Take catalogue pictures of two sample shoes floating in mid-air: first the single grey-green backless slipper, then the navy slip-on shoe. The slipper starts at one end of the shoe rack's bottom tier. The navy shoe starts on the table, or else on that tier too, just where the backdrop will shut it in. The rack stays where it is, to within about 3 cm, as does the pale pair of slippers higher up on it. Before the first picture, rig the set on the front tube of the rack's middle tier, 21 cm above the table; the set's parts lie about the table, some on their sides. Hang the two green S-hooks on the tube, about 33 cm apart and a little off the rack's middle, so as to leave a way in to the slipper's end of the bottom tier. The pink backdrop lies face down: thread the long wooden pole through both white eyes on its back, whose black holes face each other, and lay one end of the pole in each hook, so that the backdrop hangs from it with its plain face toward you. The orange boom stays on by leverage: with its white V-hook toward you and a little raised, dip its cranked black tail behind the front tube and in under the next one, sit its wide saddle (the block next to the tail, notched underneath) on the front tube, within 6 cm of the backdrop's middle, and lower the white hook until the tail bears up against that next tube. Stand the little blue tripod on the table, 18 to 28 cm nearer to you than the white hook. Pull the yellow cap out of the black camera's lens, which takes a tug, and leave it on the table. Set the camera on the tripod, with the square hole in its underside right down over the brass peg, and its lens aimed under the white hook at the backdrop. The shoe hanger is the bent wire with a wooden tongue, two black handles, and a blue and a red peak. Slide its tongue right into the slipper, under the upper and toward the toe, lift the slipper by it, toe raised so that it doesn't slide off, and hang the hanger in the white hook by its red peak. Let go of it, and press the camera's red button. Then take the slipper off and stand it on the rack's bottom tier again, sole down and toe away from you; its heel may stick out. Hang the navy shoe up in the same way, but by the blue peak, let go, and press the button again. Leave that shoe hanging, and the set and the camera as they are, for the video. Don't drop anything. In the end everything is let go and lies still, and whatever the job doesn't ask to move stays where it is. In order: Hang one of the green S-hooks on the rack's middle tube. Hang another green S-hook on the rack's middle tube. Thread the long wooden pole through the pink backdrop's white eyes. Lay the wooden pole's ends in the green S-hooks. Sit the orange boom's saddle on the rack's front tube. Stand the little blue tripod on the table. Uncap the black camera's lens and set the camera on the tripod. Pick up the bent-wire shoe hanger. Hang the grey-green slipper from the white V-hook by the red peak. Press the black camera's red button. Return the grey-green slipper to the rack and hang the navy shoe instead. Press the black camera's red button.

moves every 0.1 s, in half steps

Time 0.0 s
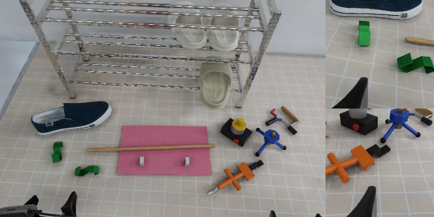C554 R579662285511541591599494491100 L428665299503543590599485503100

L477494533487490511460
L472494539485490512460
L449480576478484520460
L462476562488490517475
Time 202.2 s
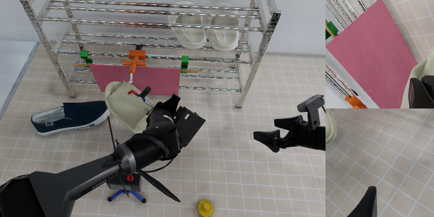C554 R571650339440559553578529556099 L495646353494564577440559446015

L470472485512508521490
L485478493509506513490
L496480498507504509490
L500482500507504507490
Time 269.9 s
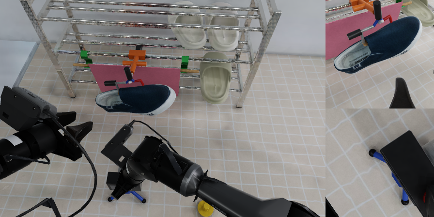C554 R476660308473595518557500582000 L456611323548550572583500445040

R510526495
R509524493
R509524493497500494500
R509524493495500494500
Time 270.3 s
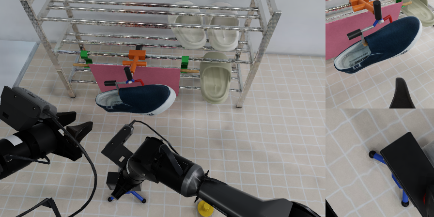C554 R476660308472594519557500582000 L456611323548550572583500445040

R511524493495500494500
R512526495495500494500
R509524493495500492500
R509524493495500492500
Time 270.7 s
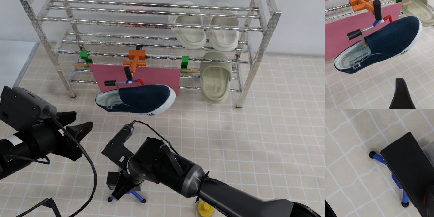C554 R476660308472594519557500582000 L456611323548550572583500445040

R509524493495500492500
R509510493495500492540
R509498493495500492540
R518480496497502494529
R526460501500506496510
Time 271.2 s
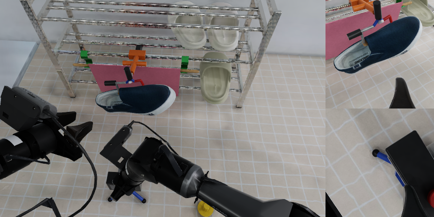C554 R476659307473595517557501582040 L456611323548550572583500445040

R552440501502512500500
R573414505509518507500
R603396505515526512500
R623394505517530512500
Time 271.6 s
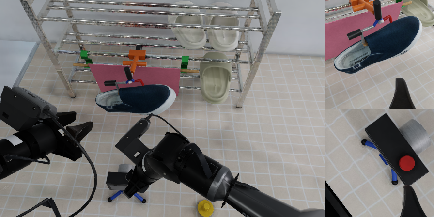C554 R487647306472593523564500577040 L456611323548550572583500445040

R631392507520532514500
R631390507520532516500
R633390506520532516500
R635390504520532516500
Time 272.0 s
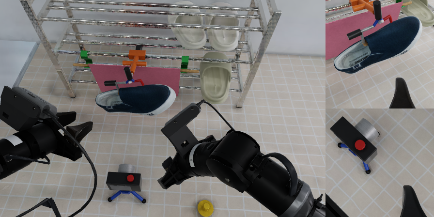C554 R504632307468588536574500567040 L456611323548550572583500445040

R637394500520532514500
R639396498517532512500
R648418491515538511500
R655438486513542509500
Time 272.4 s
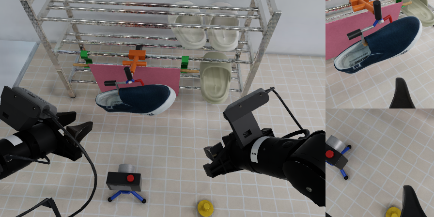C554 R526615308468580550585501552040 L456611323548550572583500445040

R650496474507544505500
R643550467500548502500
R629592465494548499500
R621602467494548497500
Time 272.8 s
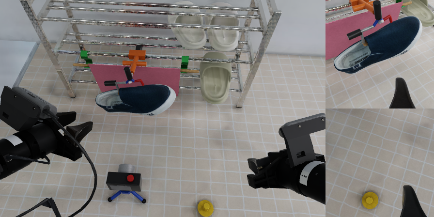C554 R551622302482580557596503526040 L456611323548550572583500445040

R614600470496546496500
R610596471496544496500
R594578474498538498500
R580564478500532498500
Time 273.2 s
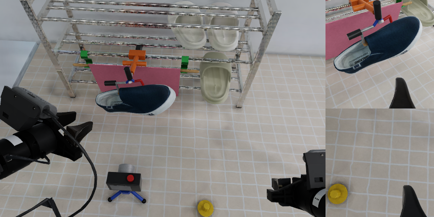C554 R568639296498583555600501502040 L456611323548550572583500445040

R555542486502520498500
R535526490502512498500
R518510496504506500500
R508500499
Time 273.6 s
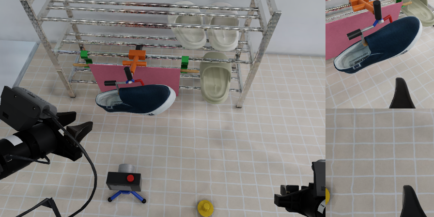C554 R574645295502584555600500495040 L456611323548550572583500445040

R504494500
R504494500
R502494500
R502494500
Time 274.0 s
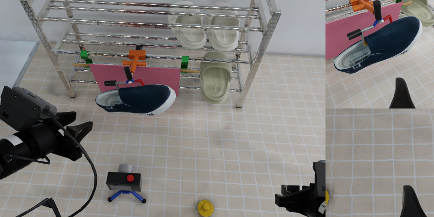C554 R574644295503583555600500495040 L456611323548550572583500445040

R502496500
hold
hold
hold
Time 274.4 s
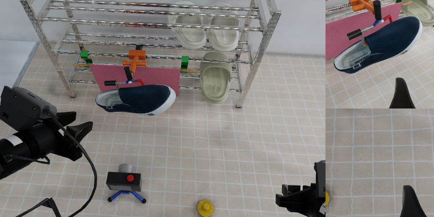C554 R574644295503583556600500494040 L456611323548550572583500445040

hold
hold
hold
hold
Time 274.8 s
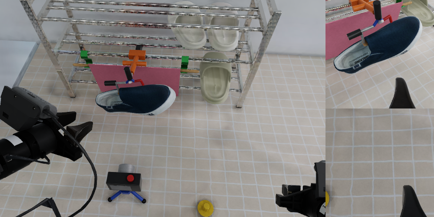C554 R574644295503583556600500494040 L456611323548550572583500445040

hold
hold
hold
hold
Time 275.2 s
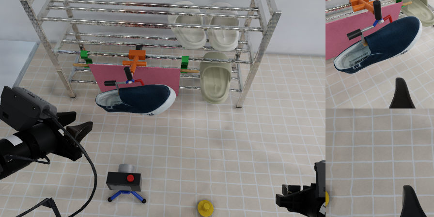C554 R574644295503583556600500494040 L456611323548550572583500445040

hold
hold
hold
hold
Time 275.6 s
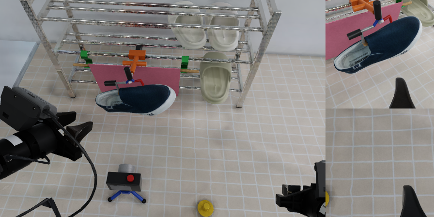C554 R574644295503583556600500494040 L456611323548550572583500445040

done
